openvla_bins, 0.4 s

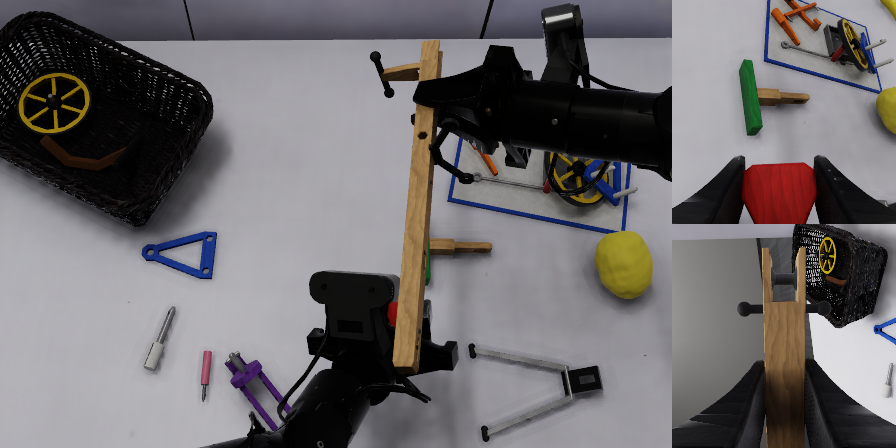R 85 -109 726, -89 -18 43, 29 49 82, 18. L 69 89 832, 39 -38 84, 91 4 -41, 36. Camera 931, 0 -40 -92

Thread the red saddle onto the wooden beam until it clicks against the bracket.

128 128 128 128 128 128 0 131 143 93 122 164 98 0
